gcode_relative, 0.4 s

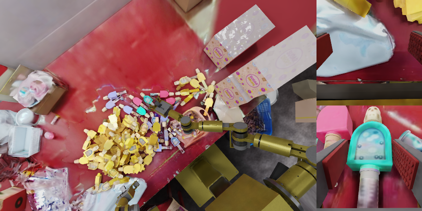R 766 -13 29, 74 23 -63, 18 -97 -14, 50. L 406 441 127, 0 1 -100, 2 -100 -1, 83. Camera 603 42 1304, 8 -6 -100, -64 -77 0

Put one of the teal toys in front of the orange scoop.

T1 G91 G1 X-0.5 Y0.5 Z3.2 A0.1 B0.0 C-0.1 S36.9
